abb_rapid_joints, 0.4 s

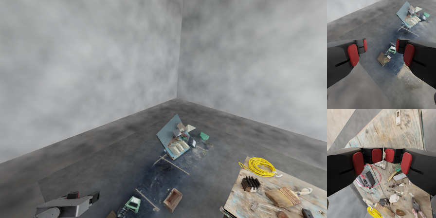R joints 70 -45 121 88 31 -74 -43, 248 -964 52, 18 -38 -91, -35 84 -42, 2. L joints -82 -95 102 -102 20 50 -19, 702 437 -8, 74 4 -67, 2 -100 -3, 106. Torso joints 542. Base. Camera 121 1 824, 92 -2 -40, 0 -100 3
T_ROB_R: MoveAbsJ [70.4,-44.5,120.6,88.3,31.0,-73.8,-43.5], vmax, fine, tool0;
T_ROB_R: g_MoveTo 1.8;
T_ROB_L: MoveAbsJ [-82.3,-94.6,102.4,-102.0,20.3,49.6,-19.4], vmax, fine, tool0;
T_ROB_L: g_MoveTo 106.0;
Set_torso [542.5];
Set_base [0.0,0.0,0.0];

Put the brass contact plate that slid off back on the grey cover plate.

T_ROB_R: MoveAbsJ [77.7,-39.4,114.6,81.1,34.2,-75.7,-40.9], vmax, fine, tool0;
T_ROB_R: g_MoveTo 0.0;
Set_base [0.0,0.0,0.1];
